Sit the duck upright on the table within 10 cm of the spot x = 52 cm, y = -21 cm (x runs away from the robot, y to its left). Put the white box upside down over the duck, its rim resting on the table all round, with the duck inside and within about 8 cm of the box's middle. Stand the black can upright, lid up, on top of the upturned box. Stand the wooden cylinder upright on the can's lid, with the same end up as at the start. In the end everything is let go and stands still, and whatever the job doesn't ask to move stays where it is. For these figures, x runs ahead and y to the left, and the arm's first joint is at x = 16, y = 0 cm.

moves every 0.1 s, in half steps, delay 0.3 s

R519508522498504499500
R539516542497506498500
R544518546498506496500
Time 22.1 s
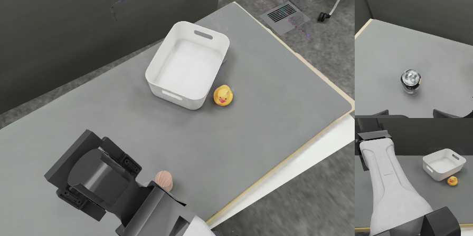C565 R455638275436563544556500583074

R550528544496504495500
R551536543494500494500
R561544549494502491500
R544544528494498491500
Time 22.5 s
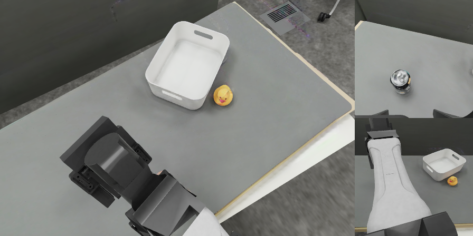C565 R460638282438563548562501579074

R543552526492498490495
R549558532491500492495
R562566545489504491500
R545562529489500491500
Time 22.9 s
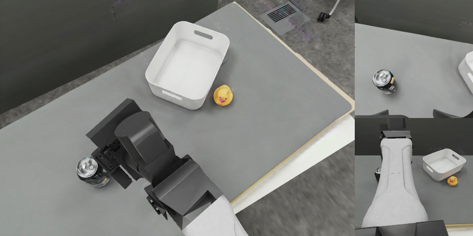C565 R468638291441562551566500575073

R543564526488498490494
R550562530488500492494
R564566541488504492500
R547560526490500493500
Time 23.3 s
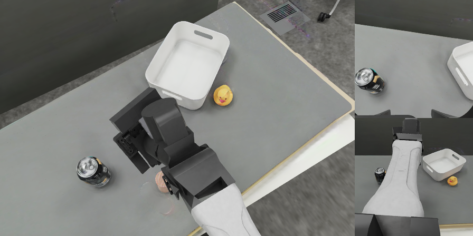C565 R477642298445563554570500572067

R545562522490498493500
R549562527489500495500
R564566537489504495500
R547562523489502495500
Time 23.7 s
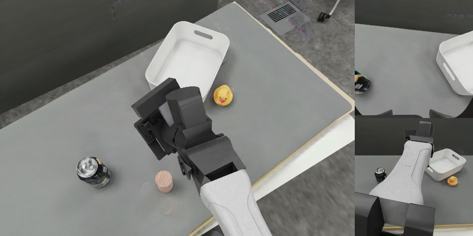C565 R485645306448565556573499568061

R546560521491500496500
R550560523489500498500
R565566533488504497500
R546562521488500497500
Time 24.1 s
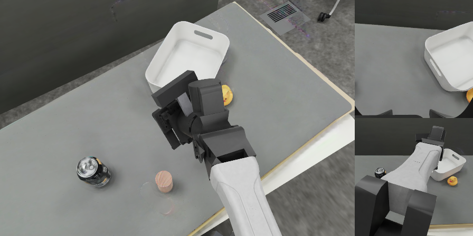C565 R494649313451565559576499564061

R545554522492498497500
R550546530496500499500
R566550538497502501500
R547544526
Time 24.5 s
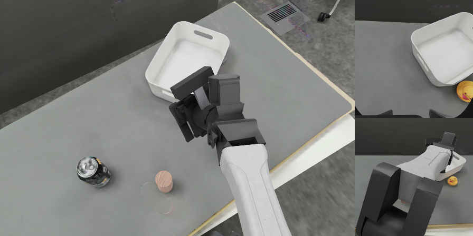C565 R503654319455566559579500561061

R546538528497500501500
R549536532499500502500
R565540543501502503500
R550532530
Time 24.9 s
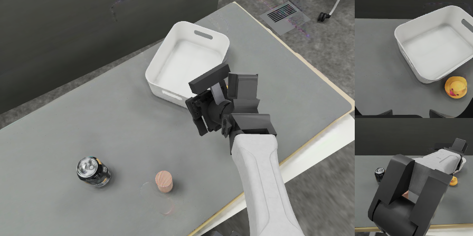C565 R512659325457566561582500558061

R547528531501498503500
R551526535504498505500
R564530541505500503500
R551532528
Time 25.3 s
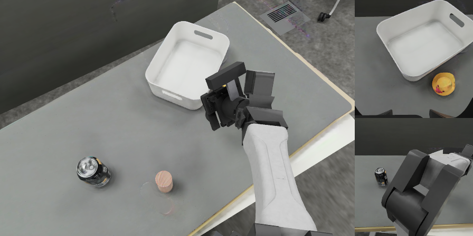C565 R521663330459566563584500554061

R538532522501498503500
R530526524502496504500
R532526523502498504500
R530526520
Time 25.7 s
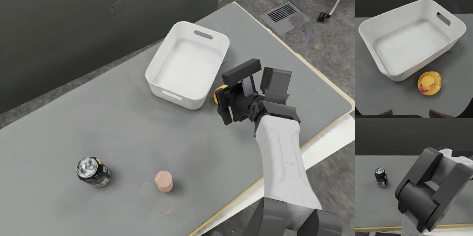C565 R530666336460564566585500552061

R525526514501498503500
R518522512
R517522511
R517522511501498503500
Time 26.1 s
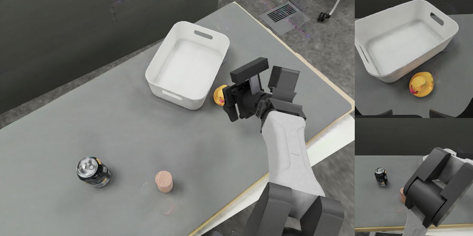C565 R536668340459562567586500552061

R518524509
R519524508
R514524504
R508520503
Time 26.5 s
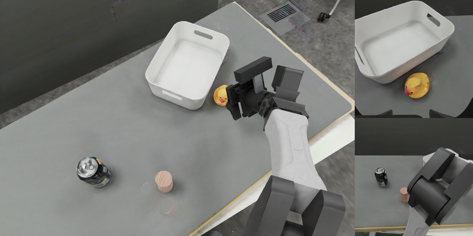C565 R538669342459560569586500551061

R504518501
R504518501
R504518501
R504518501
